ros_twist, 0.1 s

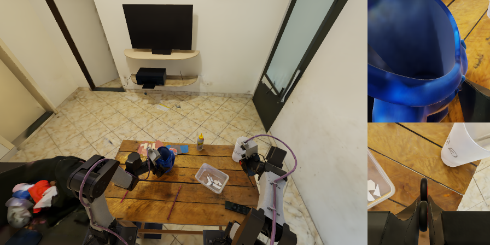R 295 -351 152, 73 26 -63, 42 -90 11, 8. L 351 65 59, 57 -79 -21, -81 -58 -3, 83. Camera -88 -64 832, 70 2 -71, 3 -100 0

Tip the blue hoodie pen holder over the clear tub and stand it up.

right_twist: {linear: {x: 0.000, y: 0.000, z: 0.000}, angular: {x: 0.00, y: 0.00, z: 0.00}}
right_gripper: {position: 0.000}
left_twist: {linear: {x: 0.000, y: 0.000, z: 0.000}, angular: {x: 0.00, y: 0.00, z: 0.00}}
left_gripper: {position: 0.042}
